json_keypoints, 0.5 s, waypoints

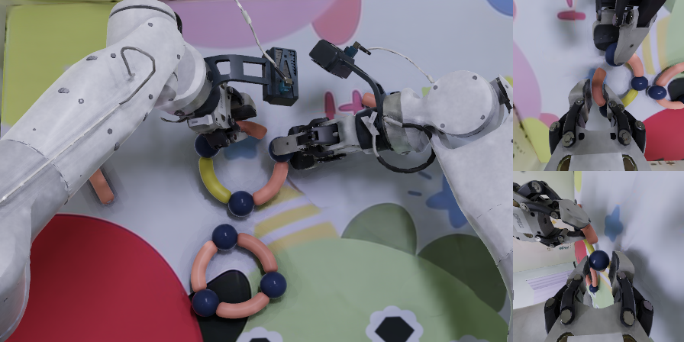R 507 -33 53, 2 88 -47, 23 -46 -86, 35. L 537 24 60, 0 -42 -91, -100 0 0, 19. Camera 133 23 1036, 33 -2 -94, -5 -100 0
{"right": {"points": [504.3, -139.3, 109.0, 500.8, -20.8, 76.2, 513.6, -45.9, 29.5]}, "left": {"points": [537.1, 74.5, 168.8, 517.3, 23.9, 60.0, 556.6, 24.1, 59.9]}}

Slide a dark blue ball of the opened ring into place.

{"right": {"points": [491.4, -136.5, 112.1, 500.0, -34.8, 48.1, 504.4, -46.8, 32.7]}, "left": {"points": [537.4, 67.0, 181.5, 539.5, 16.9, 72.0, 558.4, 23.4, 71.2]}}
